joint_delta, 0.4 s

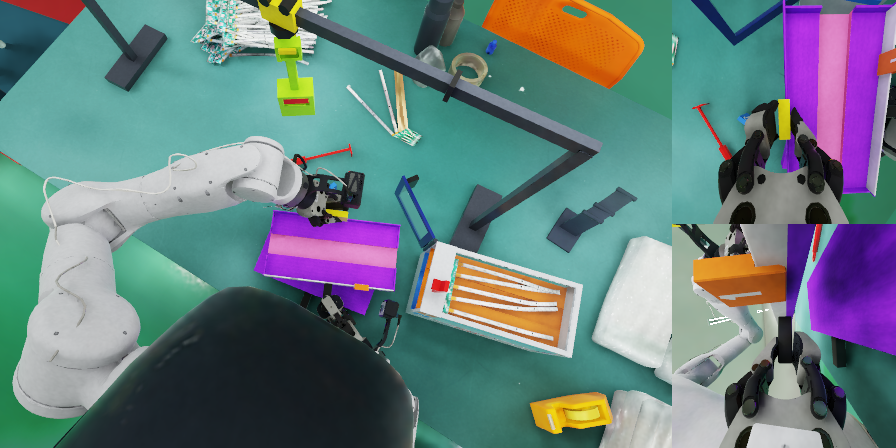R joints 62 80 -104 -111 -2 -16 48, 222 32 114, 42 91 0, 0 0 -100, 19. L joints 49 -42 -45 -111 29 -22 -63, 393 110 142, 21 -53 -82, -92 -40 3, 15. Camera 198 -7 982, 20 12 -97, 52 -85 0

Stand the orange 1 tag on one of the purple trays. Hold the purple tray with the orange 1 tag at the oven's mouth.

R498500500502499498500481 L498499501501500499500530
